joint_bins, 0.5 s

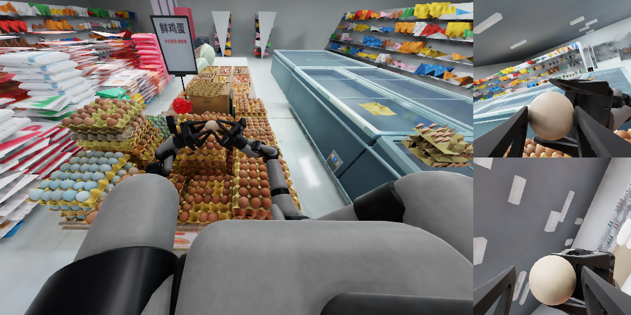R joints 6 -16 -9 -100 67 67 -36, 504 142 455, 16 82 56, 35 48 -80, 59. L joints 12 31 16 -116 45 -14 -75, 492 171 458, 27 -90 34, -87 -38 -32, 42. Torso joints 700. Base. Camera 62 62 738, 70 0 -72, 1 -100 1

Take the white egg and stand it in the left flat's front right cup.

128 135 133 126 128 131 122 169 133 130 137 130 134 128 123 103 128 128 128 128
